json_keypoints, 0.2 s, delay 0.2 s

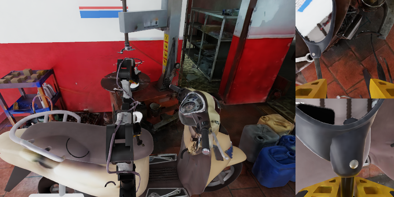R 59 -58 106, 33 36 -87, 94 -4 34, 10. L 57 587 131, 15 33 -93, 81 -58 -8, 40. Camera 57 -787 817, 8 84 -53, 100 -9 0
{"right": {"points": [19.1, -102.0, 210.9, 44.4, -57.7, 101.2, 72.9, -58.9, 111.5]}, "left": {"points": [38.6, 547.1, 242.1, 81.3, 569.6, 128.2, 32.4, 604.9, 132.9]}}

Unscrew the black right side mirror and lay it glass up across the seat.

{"right": {"points": [15.7, -107.7, 149.6, 46.8, -70.3, 39.5, 65.6, -71.6, 46.1]}, "left": {"points": [14.4, 550.9, 204.8, 45.4, 585.8, 90.5, -11.3, 598.3, 93.7]}}
